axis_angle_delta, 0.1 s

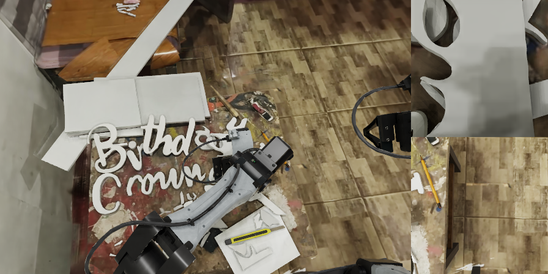R 277 -352 312, 48 1 -88, 0 -100 -1, 98. L 351 -75 59, 54 5 -84, 1 -100 -5, 96. Camera 91 54 800, 43 -7 -90, -17 -99 0

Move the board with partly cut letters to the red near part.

right position: 0.0 0.0 0.0
left position: -0.3 0.3 -1.6; rotation: 0.73 0.64 -0.22 2.3; gripper: 9.8
